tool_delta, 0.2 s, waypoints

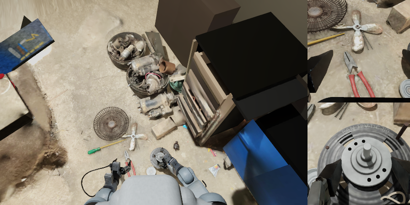R 21 1434 263, -49 72 49, 75 6 66, 66. L -222 1305 226, 18 62 77, 98 -13 -12, 94. Camera 1521, -2 90 44, 100 2 0

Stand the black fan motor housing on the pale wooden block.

R526509476509517511485 L520523500487500485499
